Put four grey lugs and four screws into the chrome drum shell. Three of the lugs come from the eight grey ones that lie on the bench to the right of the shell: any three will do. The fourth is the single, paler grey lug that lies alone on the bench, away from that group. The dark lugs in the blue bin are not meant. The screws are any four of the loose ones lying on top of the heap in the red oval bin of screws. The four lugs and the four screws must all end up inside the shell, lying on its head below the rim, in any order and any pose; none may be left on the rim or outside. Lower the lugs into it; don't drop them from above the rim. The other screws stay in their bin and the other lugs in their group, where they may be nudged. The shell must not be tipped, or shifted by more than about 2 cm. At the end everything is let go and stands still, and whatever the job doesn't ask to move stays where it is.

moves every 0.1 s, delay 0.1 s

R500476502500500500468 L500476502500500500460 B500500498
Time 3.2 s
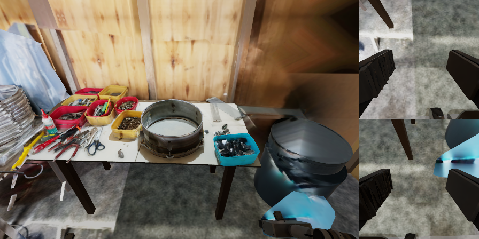C534 R599704341498586552600502501072e605631231 L392713325501586551600499499072e388628218 E500534

R501454501499501500468 L503455501499500499460
R502446503500501500491 L504447504500500499469
R502446503 L504447504500501500480e479496504
R502447504 L503448503500501500494e475496509
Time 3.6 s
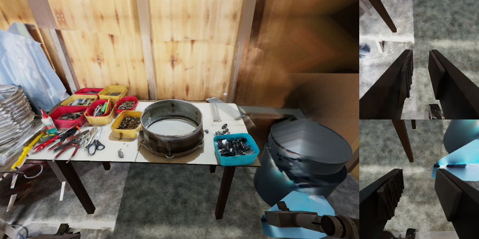C534 R598685342498586551600502501041e605631233 L391694327501586551600499500019e385627217 E500535

R502447504 L503448503
R501446504 L503447504
R501445505 L503447504
R501470502 L503470503
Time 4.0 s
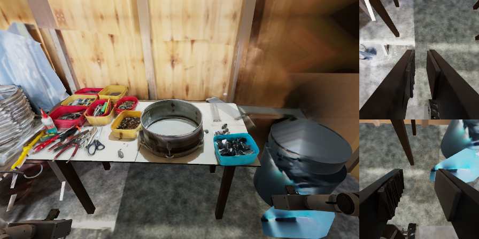C534 R598661344498586551600502501041e606631242 L391670328500586551600500500015e378627222 E500535

R501494501 L504494503
R502502497 L503503498
R502502498 L503503498
R501503498 L503503499
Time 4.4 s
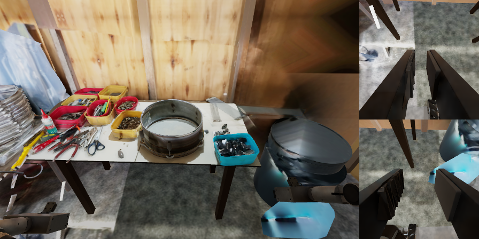C534 R599655346498585553600502501041e606630247 L391664330501585552600500499015e377627225 E500535

R501503497 L503503498
R501501498 L502502499
hold
hold
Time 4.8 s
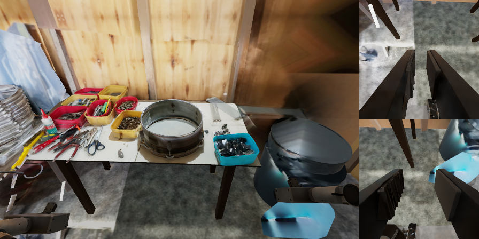C534 R599655345498585552600502501041e607630247 L392665329501586552600499499015e377627225 E500535

hold
R503500500e503500499
R511498500500502501500e510499499
R521495499501505502500e519498497
R530491498502507502500e528496496
R538486498502507502500e537493495
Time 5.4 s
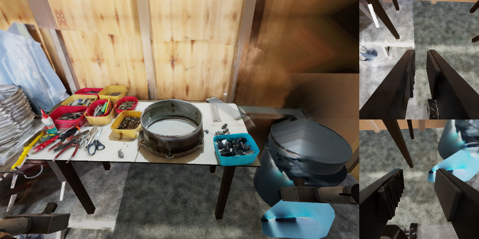C534 R605654345498585553600505495041e613629246 L392665329501586552600499499015e377627225 E500535

R544480497503508502500e545489495
R546474496504509503500e551484494
R546468495504508503500e555478493
R541460494504506503500e558471495
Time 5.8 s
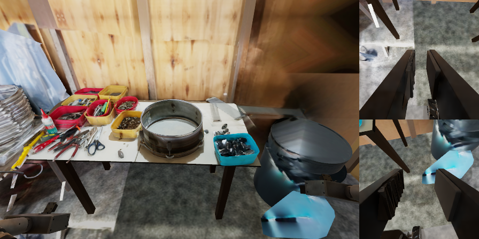C534 R623645343501582557598511483041e632623244 L392665329501586552600499499015e377627225 E500535

R535454493503505502500e559463496
R525450492503503502500e558455498
R514447491502501502500e555448499
R502447488500499502500e551441503
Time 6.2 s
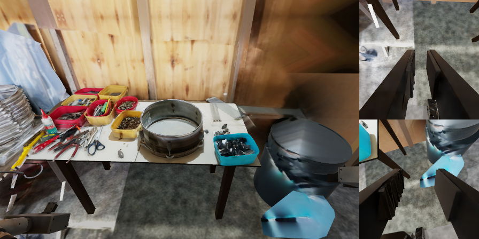C534 R635624340500579561596517477040e657606243 L392665330501586552600499499015e377627226 E500535

R489450486499496501500e544436507
R478457481496494501500e536433511
R469464477493493500500e528430517
R463472471491492499500e519431521
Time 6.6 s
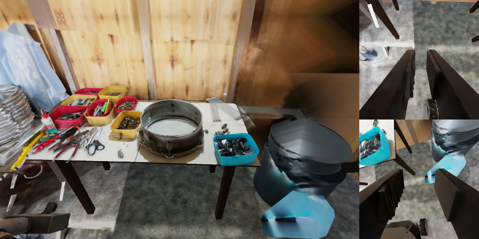C534 R628604333493582557596520482040e674580248 L392665330501586552600499499015e377627226 E500535

R459478467490491499500e514425518
R459483463489492498500e512408510
R461490458487492496500e507403507
R467494454486493495500e498411507
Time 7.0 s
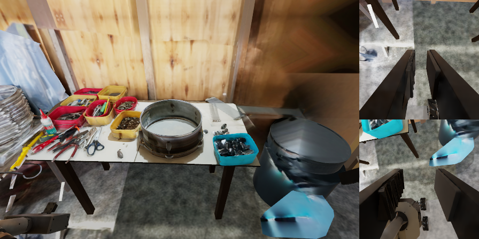C534 R610596316487592538598517491040e676558263 L392665329501586551600499499015e377627225 E500535

R477500451484495493500e487439516
R483501452485495492500e480477533
R487503455487495492500e481514546
R491502460490496493500e487540555
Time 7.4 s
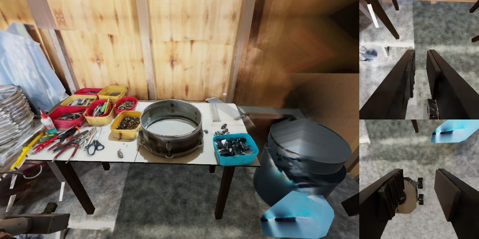C534 R598595296492599512600509496040e670516262 L392665329501586551600499499015e377627225 E500535

R495502468493497494500e497565561
R497502476497498495500e505580564
R499502484e514592563
R500502492504499499500e523602561
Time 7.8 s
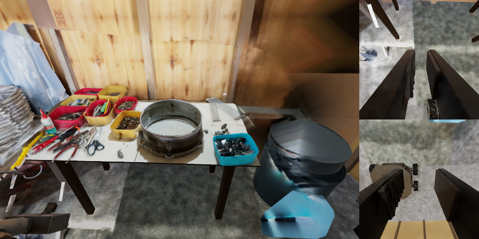C534 R596595285499600497600501499040e660501264 L392665329501586551600499499015e377627225 E500535

R500502494504499500500e525604561
R500502494504499500500e525604561
R500502493504499500500e525604561
R500502494504499500500e525604561
R500502494504500500500e525604561
R499502494504500500500e525604561
R500502494504500500500e525604561
R499502494504500500500e525604561
R500502494504500500500e525604561
R500502494504500500500e525604561
R499502494504500500500e525604561
R500502494504500500500e525604561
R500502494504500500500e525604561
R500502494504500500500e525604561
R500502494504500500500e525604561
R500502494504500500500e525604561
R500502494504500500500e525604561
R500502494504500500500e525604561
R500502494504500500500e525604561
R499502494504500500500e525604561
R499502494504500500500e525604561
R499502494504500500500e525604561
R500502494504500500500e525604561
R500502494504500500500e525604561
R499502494504500500500e525604561
R497497504501500500500 L500500500500500500526
R494494508 L500500500500500499526
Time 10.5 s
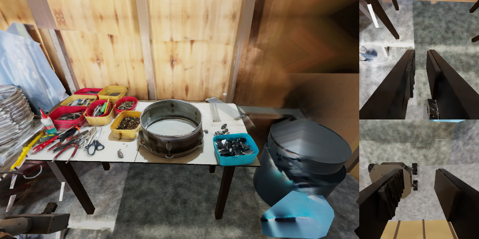C534 R596595285500600497600500500040e659500264 L392665329501586551600499499026e377627225 E500535

R493493509501500500500 L500500500500500500505
R493493509502500500500
R495494507
R495495506
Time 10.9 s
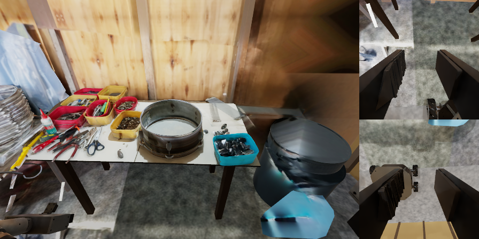C534 R593592289500600499600500500040e656497265 L392665329502586551600499499041e377627225 E500535

R496496505501500500500
R497496505
R496496505
R496497505
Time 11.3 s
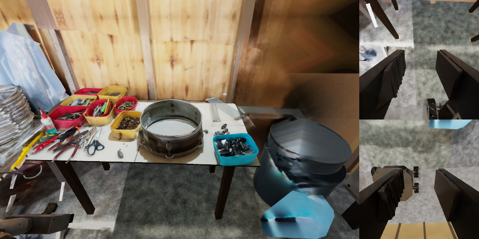C534 R591590291500600500600500500040e654496266 L392665329502586551600499499041e377627225 E500535

R497497504
R497497503
R497498503
R498498503
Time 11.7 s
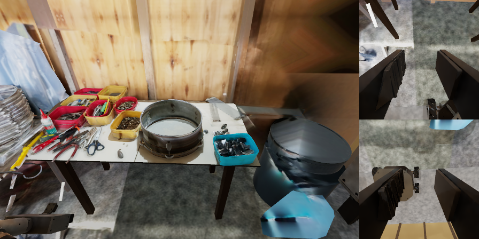C534 R590589293500600500600500499040e652495267 L392665329502586551600499499041e377627225 E500535

R498498503
R498498503
R499498502
R499499502
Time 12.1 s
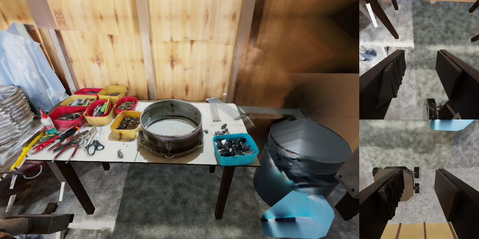C534 R589588294500600500600500499040e651494268 L392665329502586551600499499041e377627226 E500535

R498499502 Le495499501
R499498501 Le495499501
R499499501
R499499502
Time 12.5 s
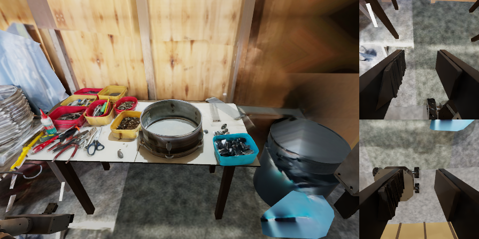C534 R588588294500600500600500499040e651494268 L392665329501586551600499499041e376627226 E500535

R499499502
R498499501
R499499501
R499499502
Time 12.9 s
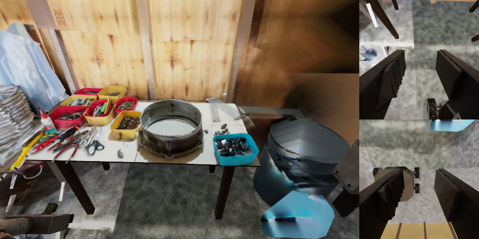C534 R588587295500600500600500500040e650493268 L392665329501586551600499499041e376627226 E500535

R499499502
R499499501
R499499501
hold
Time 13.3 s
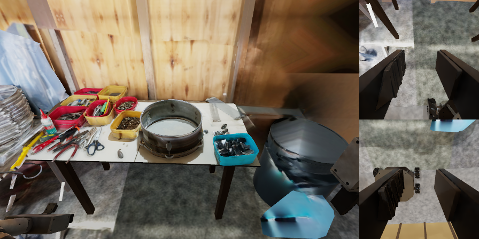C534 R587587296500600500600500499040e649493268 L392665329501586551600499499041e376627226 E500535

hold
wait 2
L504499502500501499500e499500503
L515496507500506499500e499501511
L530492514501513500500e499502520
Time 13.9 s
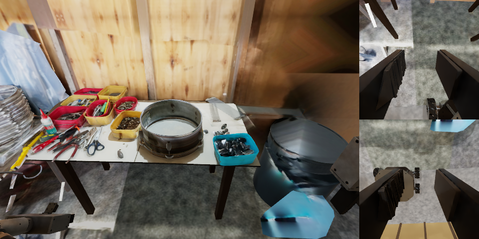C534 R587587296500600500600500500040e649493269 L394665330503586551600498497041e376627227 E500535

L546487520503519499500e499502530
L558482523504524500500e499501539
L566478523504529501500e500499548
L569474520505534503500e500496554
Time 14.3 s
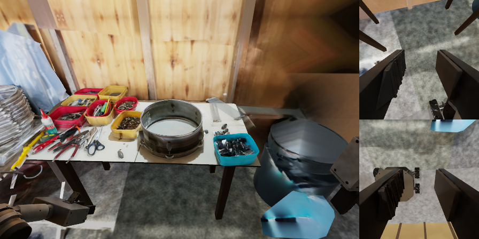C534 R587587296500600500600500500040e649493269 L415659337520584550594499465041e375627241 E500535

L569471516507537505500e501491558
L566470510507538507500e501485561
L559471505508539510500e501478564
L549472502509540513500e501471563
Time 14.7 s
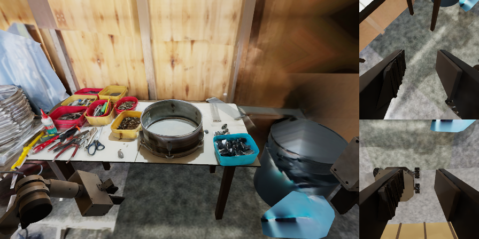C534 R587587296500600500600500500040e649493269 L445648342538583541559511420041e375622266 E500535

L537476499508540515500e501465561
L524478499508539517500e500458558
L510480500507536518500e499453553
L497480503506533518500e498449546
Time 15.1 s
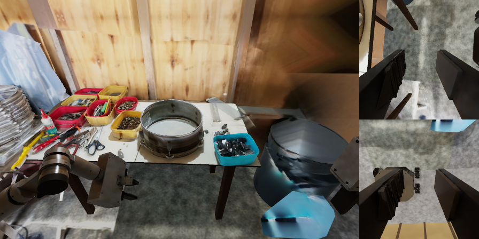C534 R587587296500600500600500500040e649493269 L459639340538589526498529404041e375606291 E500535

L487480504504530519500e497447540
L478480506502526518500e496446533
L473478507501523516500e494446526
L468478507499520515500e492449519
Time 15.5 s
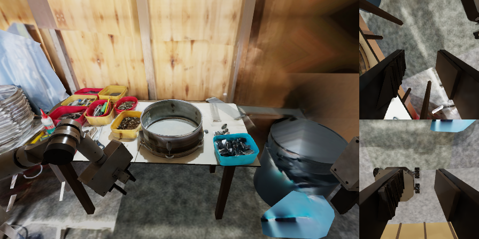C534 R587587296500600500600500500040e649493269 L452632340521596516449525418041e374584307 E500535

L467476507498517513500e492452514
L468475506497513510500e491457508
L470476503496511508500e491461505
L474478502496509506500e492467502
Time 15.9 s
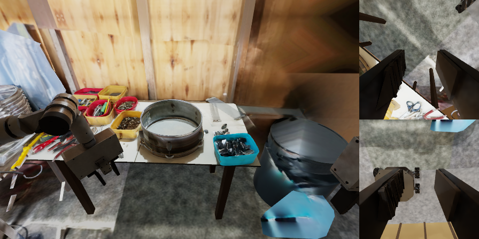C534 R587587296500600500600500500040e649493269 L437622342506600508427509433041e370565312 E500535

L479480500496507504500e493473500
L483483499497505503500e493478499
L488489500498503502500e495486499
L493493500e497492499
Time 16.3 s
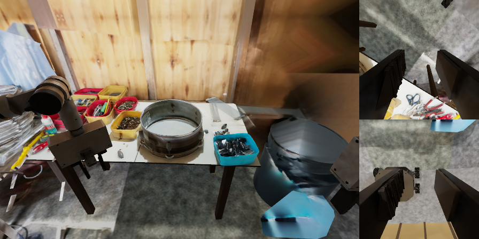C534 R587587296500600500600500500040e649493269 L429615342500600502420501440041e367554312 E500535

L498497500e498497499
hold
hold
hold
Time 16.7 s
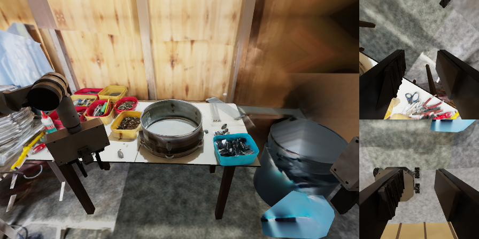C534 R587587296500600500600500500040e649493269 L427613342499600501420500440041e366552312 E500535

hold
B505502499
B509503498
B514505498
B517506497
B518506497
B518506497
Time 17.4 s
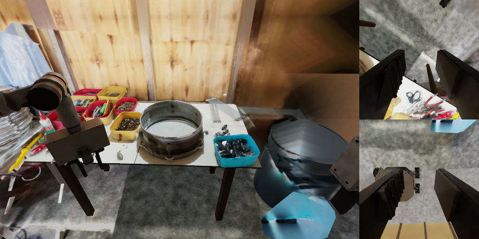C535 R586588296500600500600500499040e648495268 L426615342499600501420500441041e364554312 E500535

B518506497
B518506497
B519507497
B519507497
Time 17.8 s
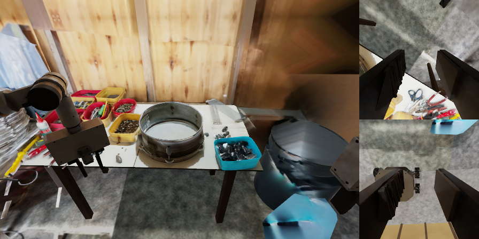C534 R587588297500600500600500500040e649494270 L427614343499600501420500440041e366553312 E500535

B519507497
B518507497
B518506497
B518506497
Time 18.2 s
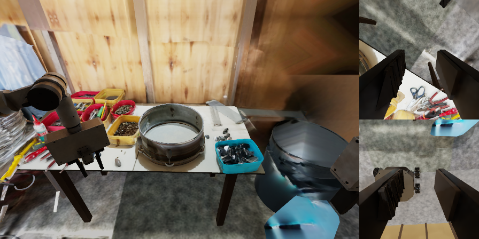C534 R586586297500600500600500499040e648493270 L426613344499600501420500441041e365552314 E500535

B518506497
B518506497
B518506497
B518506497
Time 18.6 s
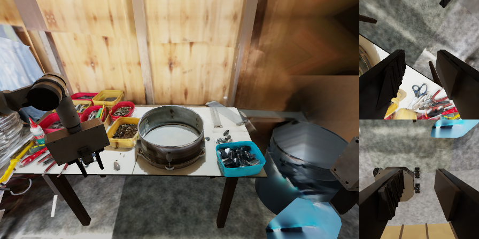C534 R585587293500600500600500500040e647494265 L425614339499600501420500440041e364553308 E500535

B518507497
B519507497
B519507497
B519506497
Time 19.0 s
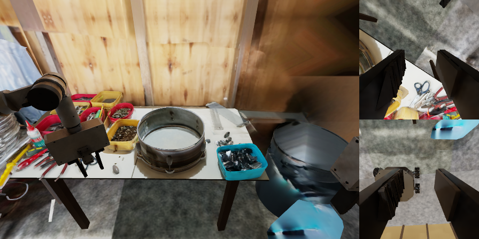C534 R587586295500600500600500499040e649493268 L427613342499600501419500441041e366552312 E500535

B518506497
B518506497
B518506497
B518507497
